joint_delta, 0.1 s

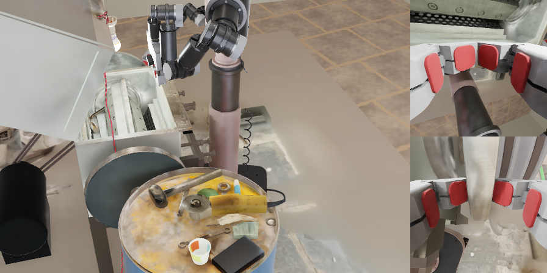R joints -103 73 -143 120 -23 -67 -143, 457 -260 -16, 58 21 -79, 33 -94 -1, 15. L joints -118 -113 139 -134 -31 146 -106, 293 135 177, 5 -35 -94, 36 -87 34, 0. Torso joints 198. Base. Head 24 60. Camera -87 2080 1378, 7 -79 -61, -100 -9 0

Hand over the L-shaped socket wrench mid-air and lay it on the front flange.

R494499502497498506501499 B500500500 E499500
